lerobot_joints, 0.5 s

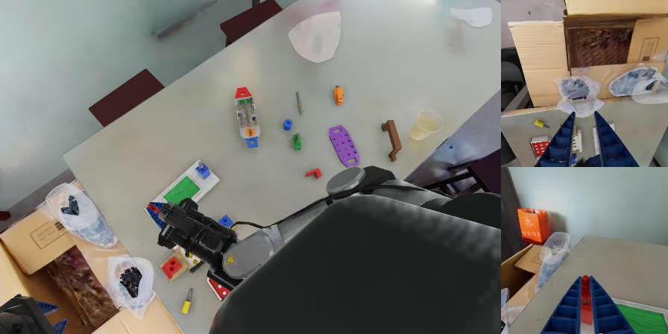R joints -36 -20 77 -81 56 54 14, 446 57 100, 91 34 -25, 35 -94 0, 10. L joints -47 88 -51 -116 83 65 -42, 351 311 188, 15 -5 -99, 99 0 15, 25. Camera 142 -1 886, 28 -23 -93, -64 -76 0
{"right_j1.pos": -35.6, "right_j2.pos": -20.0, "right_j3.pos": 76.8, "right_j4.pos": -81.1, "right_j5.pos": 56.4, "right_j6.pos": 54.2, "right_j7.pos": 14.2, "right_grip.pos": 10, "left_j1.pos": -46.6, "left_j2.pos": 88.2, "left_j3.pos": -51.4, "left_j4.pos": -115.8, "left_j5.pos": 82.5, "left_j6.pos": 64.8, "left_j7.pos": -41.6, "left_grip.pos": 25}

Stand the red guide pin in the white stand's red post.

{"right_j1.pos": -35.3, "right_j2.pos": -18.8, "right_j3.pos": 77.5, "right_j4.pos": -77.7, "right_j5.pos": 58.1, "right_j6.pos": 53.4, "right_j7.pos": 16.9, "right_grip.pos": 0, "left_j1.pos": -46.6, "left_j2.pos": 88.2, "left_j3.pos": -51.4, "left_j4.pos": -115.8, "left_j5.pos": 82.5, "left_j6.pos": 64.8, "left_j7.pos": -41.6, "left_grip.pos": 24}
